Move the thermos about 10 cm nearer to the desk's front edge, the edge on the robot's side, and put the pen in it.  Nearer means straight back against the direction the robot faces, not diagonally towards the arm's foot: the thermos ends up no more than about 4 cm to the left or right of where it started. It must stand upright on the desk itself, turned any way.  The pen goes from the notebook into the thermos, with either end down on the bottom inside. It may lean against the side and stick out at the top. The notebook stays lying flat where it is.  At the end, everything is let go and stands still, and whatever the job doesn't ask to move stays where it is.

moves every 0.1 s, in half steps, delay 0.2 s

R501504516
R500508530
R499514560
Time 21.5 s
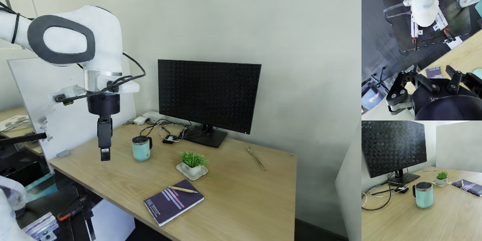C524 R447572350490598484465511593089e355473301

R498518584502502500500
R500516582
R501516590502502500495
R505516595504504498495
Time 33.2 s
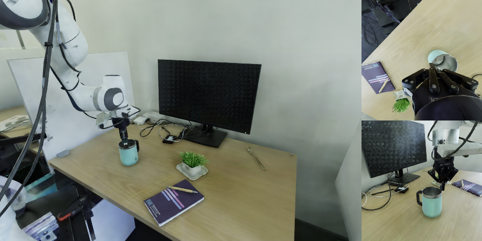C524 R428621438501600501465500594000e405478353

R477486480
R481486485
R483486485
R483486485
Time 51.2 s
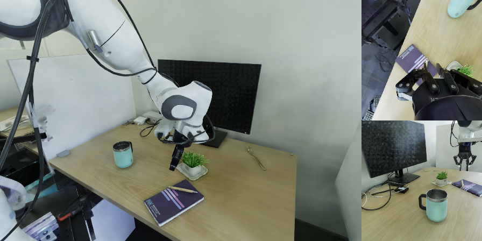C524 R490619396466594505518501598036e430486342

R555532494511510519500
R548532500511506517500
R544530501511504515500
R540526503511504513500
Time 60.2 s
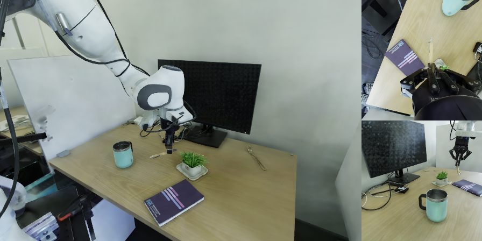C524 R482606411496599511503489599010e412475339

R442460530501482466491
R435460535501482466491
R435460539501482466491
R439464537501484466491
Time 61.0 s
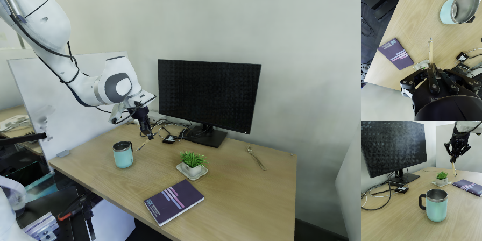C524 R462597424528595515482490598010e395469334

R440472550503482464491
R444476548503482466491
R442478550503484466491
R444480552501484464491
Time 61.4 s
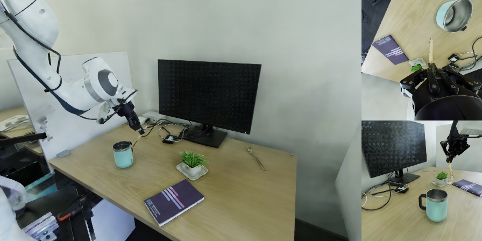C524 R451595431541589520472492596010e391469333

R450478552499486464491
R453478559500488468491
R461478559502490472491
R471482558502492478491
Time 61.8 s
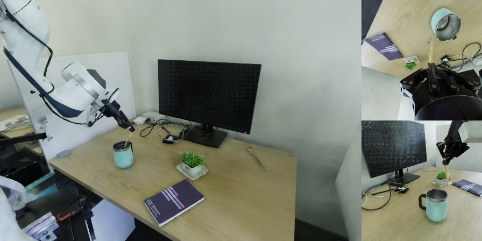C524 R439594437551582524463496593010e389469334

R480488553499494482491
R488492549499496486491
R492496546499496488491
R495498542499498492491
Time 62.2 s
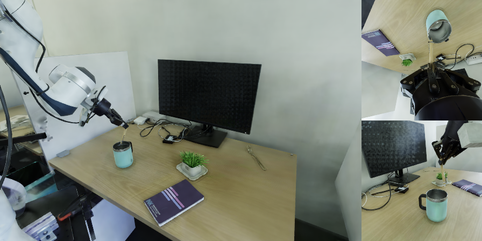C524 R432593442557578526460498592010e387469336

R499498540499498492491
R499498538500498494491
R499498538500498494491
R499498536500498494491
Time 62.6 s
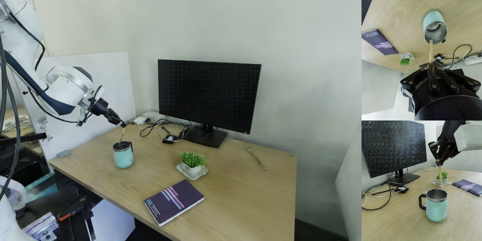C524 R429593444558577527460499591010e387469337

R501496534498498494491
R506496531498498494491
R510496529498498494491
R512496525
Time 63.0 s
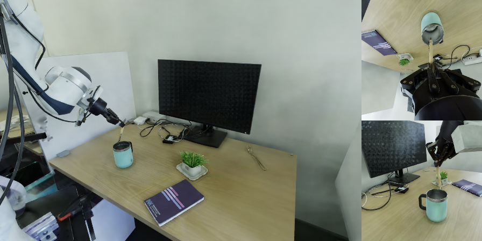C524 R427593446558577527459499591010e388469338

R512496525
R512496523
R512494523
R510496521
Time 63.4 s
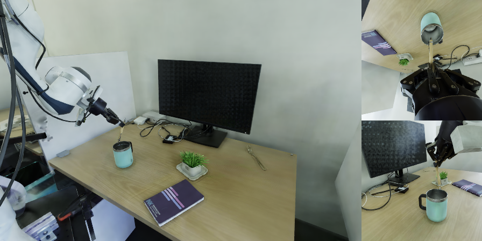C524 R428593446559576527459499591010e388470339

R507500517
R503502508
hold
hold
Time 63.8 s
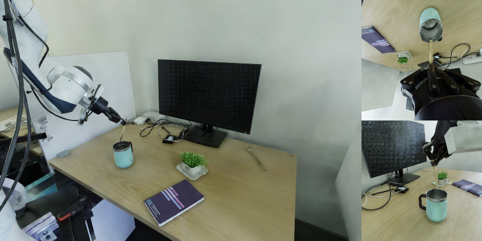C524 R429593449560575527459500591010e389470341

R500498498
R500496498
R500496498
R500496496
R500496496
R500496496
R500496496
R500496496
R498506496
R496518496
R492538495
R488560493
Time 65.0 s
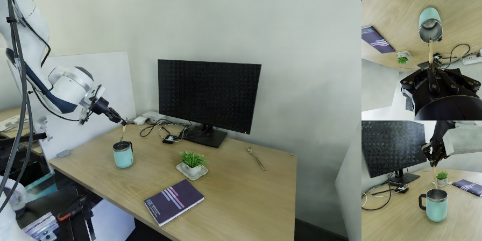C524 R429593449560575527458500591010e390471342

R485586493
R483602493
R484586495
R486584497
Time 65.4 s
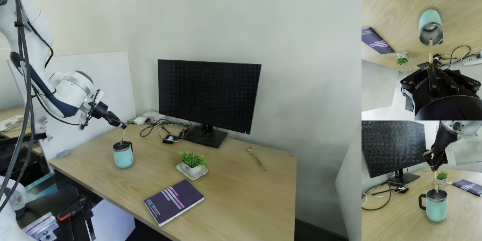C524 R428600448561574528458500591010e393472345

R490574503
R492568505
R493556508
R495552508
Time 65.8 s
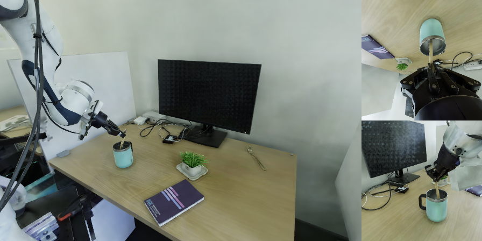C524 R426610447561574528458501591010e396475351

R495546508
R496544506
R496542504
R498538504
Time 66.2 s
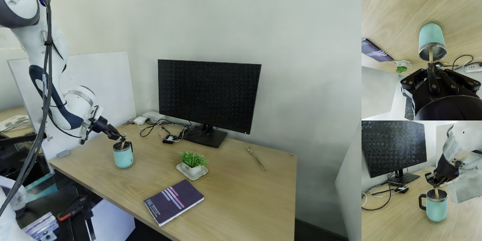C524 R425616447561575528458501591010e399478355

R498536504
R498536504
R498536504
R498532504
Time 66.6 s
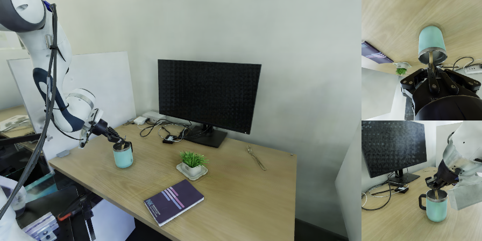C524 R424618447561575528458501591010e400479357

R498526504
R500520504
R500518504
R500516502
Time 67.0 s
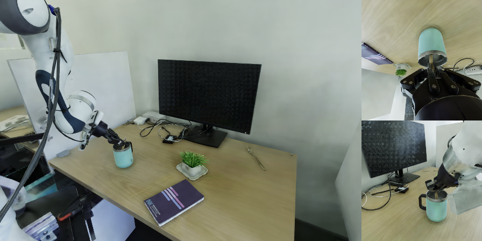C524 R424620447561575527458501591010e401480358

R500516502
R500516502
R500512502
R500508502
hold
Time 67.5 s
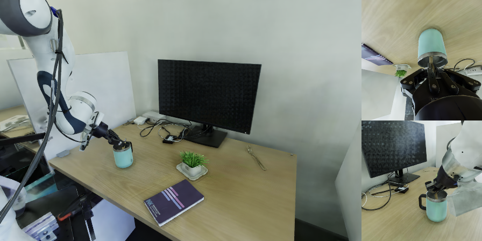C524 R424622447560575527459501591010e401481359

hold
R498496500
R498496500
hold
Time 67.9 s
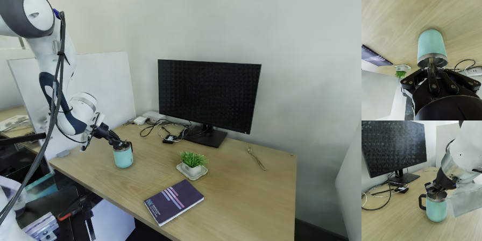C524 R424623447560575527458500591010e402481360

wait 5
R500496498500500500521
R500496498500500500521
R502496498500500500520
R502496498500500500510
hold
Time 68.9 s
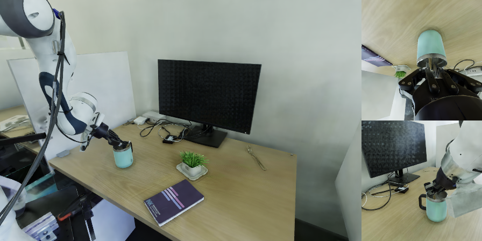C524 R424622447560575527458500591030e402481360

hold
R500500496
R500502496
R500502496
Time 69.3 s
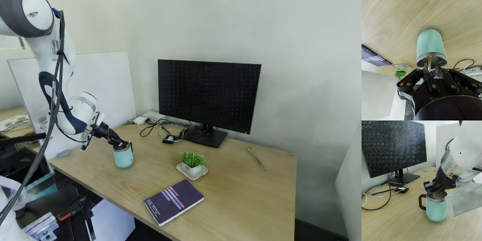C524 R424622447560575527458500591031e401481359

R500502496
R500502496
R491490491
R483478489
R471448484
R459422479
R458396479
R462378477
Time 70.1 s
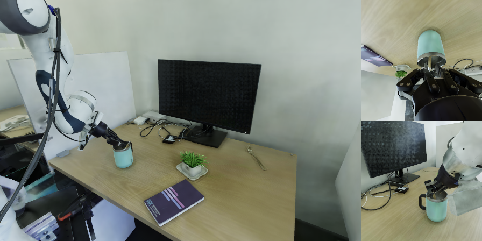C524 R421619446559576527459499591031e398478356

R473388480
R485404481
R493440481
R497470484
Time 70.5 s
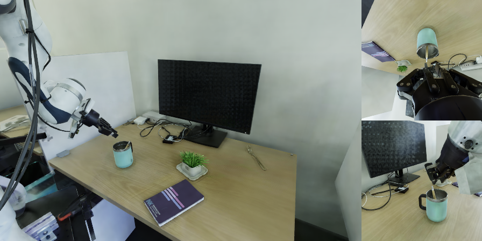C524 R417602445559576528458499591031e390472346

R497492488
R495502492
R494504496
R496502498
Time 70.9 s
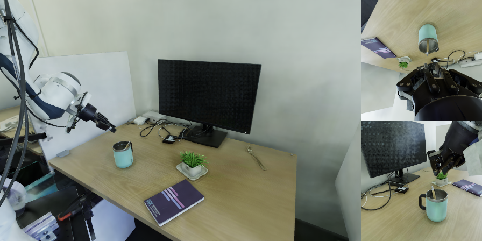C524 R417599444560575528458499591031e387470340

hold
hold
hold
hold
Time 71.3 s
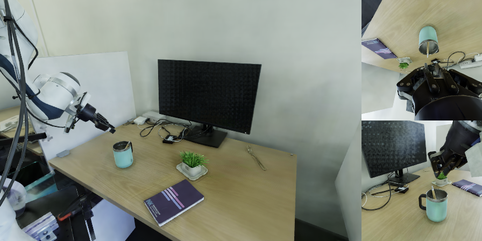C524 R416599443559576528458500591031e387470340

hold
hold
hold
hold
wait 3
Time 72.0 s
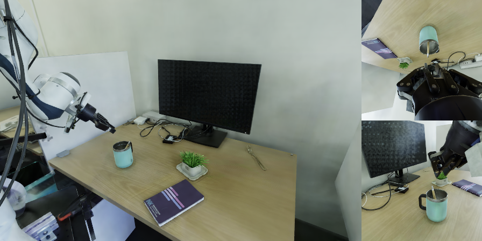C524 R416599443560576527458500591031e387470340

hold
hold
hold
hold
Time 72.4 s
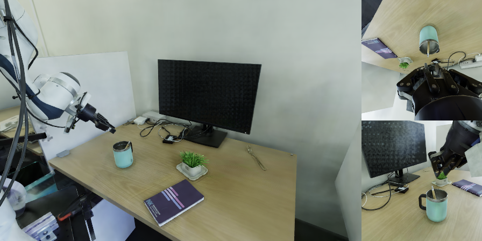C524 R416599443560576527458500591031e387470340

done
